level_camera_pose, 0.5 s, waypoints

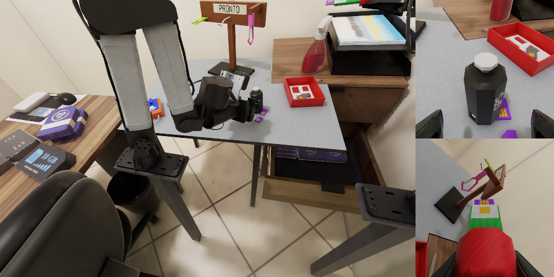R 360 142 531, -77 21 61, 24 -78 57, 40. L 75 375 492, 65 33 69, 75 -11 -65, 68. Camera 438, -10 73 68, 99 14 0
R590536383423521561524422557040 L519594373565533569575489435068

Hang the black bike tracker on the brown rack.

R590536383423521561524422557033 L527597383562534571577493437068
